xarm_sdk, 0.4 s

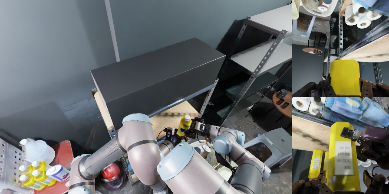R 405 -237 170, 54 72 -44, -80 61 0, 82. L 404 -242 82, 69 -65 -31, 69 73 0, 55. Camera -80 -4 989, 66 1 -75, -1 -100 -2
right.set_servo_cartesian([404.8, -237.1, 170.4, 179.6, 64.1, -127.6])
right.set_gripper_position(795)
left.set_servo_cartesian([404.3, -242.2, 82.5, -179.7, 72.0, 136.9])
left.set_gripper_position(537)

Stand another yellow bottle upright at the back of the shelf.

right.set_servo_cartesian([405.2, -237.6, 163.8, 179.9, 66.4, -128.7])
right.set_gripper_position(791)
left.set_servo_cartesian([404.4, -242.1, 82.4, -179.8, 72.0, 136.9])
left.set_gripper_position(158)
